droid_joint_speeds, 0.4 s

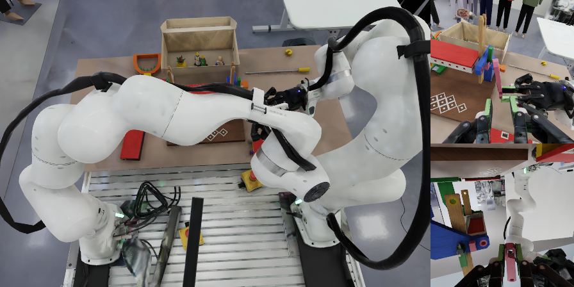R joints -11 8 1 -147 65 77 22, 307 -209 155, -30 95 2, -95 -30 -2, 21. L joints -47 35 -54 -95 85 76 -138, 241 -201 215, 88 15 -46, 28 -93 23, 29. Camera -193 -21 939, 43 -2 -90, -7 -100 -1

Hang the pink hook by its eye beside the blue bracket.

[0.00, 0.00, 0.00, 0.00, 0.00, 0.00, 0.00, 1.00, 0.15, -0.02, 0.01, -0.08, 0.00, 0.16, 0.01, 0.65]
